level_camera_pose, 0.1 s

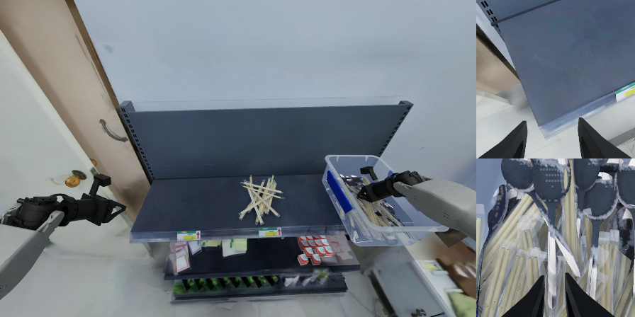R 543 637 511, -16 88 46, 95 0 32, 18. L -414 524 370, 26 75 62, 92 0 -38, 44. Base. Camera 707, 0 64 77, 100 0 0
R636659378484588546595500532018 L397631343526575562592500462044 B500500500

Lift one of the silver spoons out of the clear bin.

R636660377484588545595500533018 L397631343526575561592500462044
